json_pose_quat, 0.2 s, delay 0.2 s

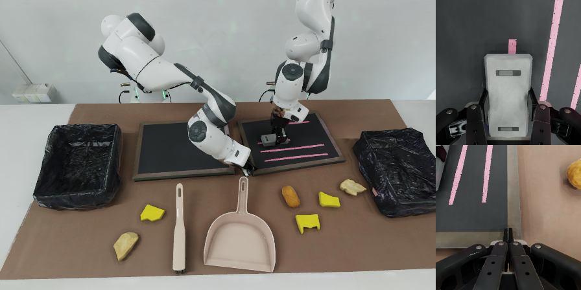R 568 100 31, -9 61 -79, 99 15 0, 0. L 420 211 36, 2 2 -100, 99 15 2, 48. Camera 1092 -55 889, -60 1 -80, 2 100 0
{"right": {"position": [0.568, 0.100, 0.031], "rotation": [0.247, -0.616, -0.717, -0.212], "gripper": 0.000}, "left": {"position": [0.420, 0.211, 0.036], "rotation": [0.001, 0.652, 0.758, 0.015], "gripper": 0.048}}

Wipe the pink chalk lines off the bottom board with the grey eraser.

{"right": {"position": [0.568, 0.099, 0.026], "rotation": [0.246, -0.616, -0.718, -0.209]}, "left": {"position": [0.456, 0.161, 0.032], "rotation": [-0.006, 0.650, 0.760, 0.009], "gripper": 0.009}}
